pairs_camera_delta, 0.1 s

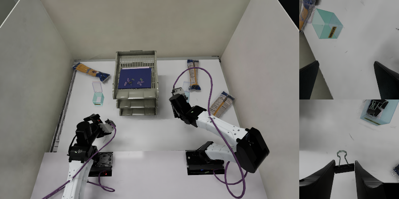R 170 62 952, -3 -24 97, 97 -25 -3, 30. L -299 122 949, 20 -51 83, 43 81 39, 85. Camera 968, -1 -50 -86

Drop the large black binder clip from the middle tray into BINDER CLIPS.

R: position x=+26 y=-69 z=+11 rotation rx=-16.3 ry=+0.0 rz=+14.8 grip=-30 | L: position x=+0 y=+0 z=+0 rotation rx=+0.0 ry=+0.0 rz=+0.0
